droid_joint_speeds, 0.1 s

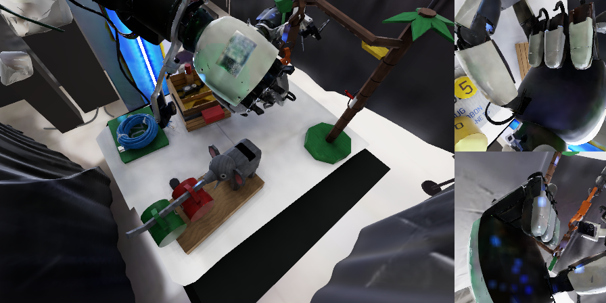R joints -11 -75 59 -79 -32 54, 464 39 154, -14 72 -68, -99 -13 7, 87, tips 9 127 78, 13 13 84, 15 73 13, 34 72 4, 50 73 -9. L joints 52 -65 69 45 -53 116, 453 102 82, 62 -12 -77, -15 -99 4, 19, tips 36 -97 66, 34 -50 68, 19 -73 9, 32 -72 -5, 47 -70 -19. Camera 668 -182 402, -41 33 -85, 60 80 2

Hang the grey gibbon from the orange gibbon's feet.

[0.00, 0.00, 0.00, 0.00, 0.00, 0.00, 0.07, 0.000, 0.000, 0.000, 0.000, 0.000, 0.000, 0.000, 0.000, 0.000, 0.000, 0.000, 0.000, 0.000, 0.000, 0.000, 0.02, 0.00, -0.01, -0.02, 0.00, 0.03, 1.00, 0.000, 0.000, 0.000, 0.000, 0.000, 0.000, 0.000, 0.000, 0.000, 0.000, 0.000, 0.000, 0.000, 0.000, 0.000]
